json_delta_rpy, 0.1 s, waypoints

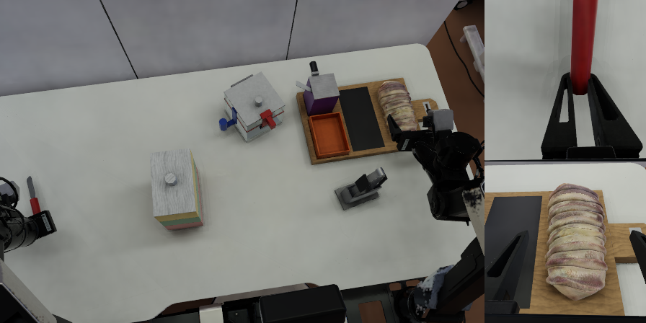R 410 -380 84, 94 0 -33, -1 -100 -1, 93. L 281 486 43, 25 7 -97, 27 -96 0, 16. Camera 71 65 922, 32 -5 -95, -15 -99 0

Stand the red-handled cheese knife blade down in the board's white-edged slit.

{"right": {"position": {"x": -0.4, "y": 0.1, "z": -0.5}, "rotation": {"roll": -0.1, "pitch": 0.2, "yaw": 0.8}}, "left": {"position": {"x": -0.3, "y": -1.1, "z": 5.0}, "rotation": {"roll": 0.0, "pitch": -0.4, "yaw": 0.1}, "grip": 0.00}}
